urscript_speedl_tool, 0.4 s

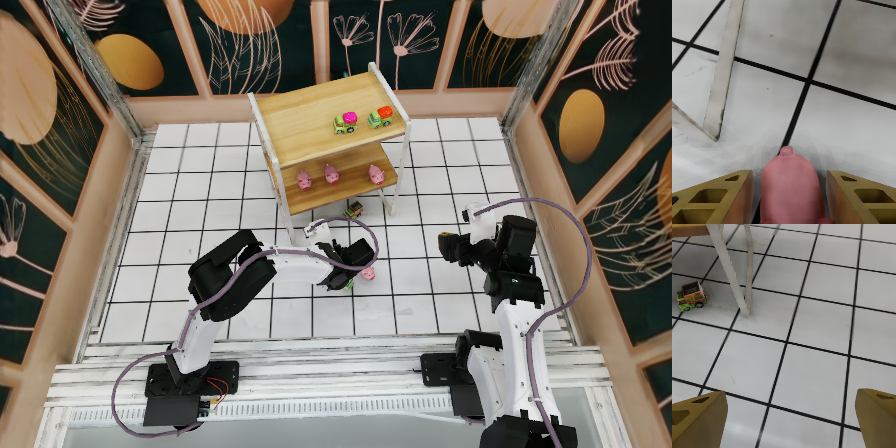R 272 792 445, -24 57 79, 96 0 29, 65. L -52 947 485, -28 65 71, 93 -1 37, 36. Camera 967, 0 86 51, 100 0 0

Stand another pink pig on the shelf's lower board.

speedl(in_tool([0.000, 0.000, 0.000, 0.00, 0.00, 0.00]), a=5) # right
rq_move(76) # right
speedl(in_tool([-0.001, 0.002, 0.000, -0.02, 0.00, -0.02]), a=5) # left
rq_move(215) # left
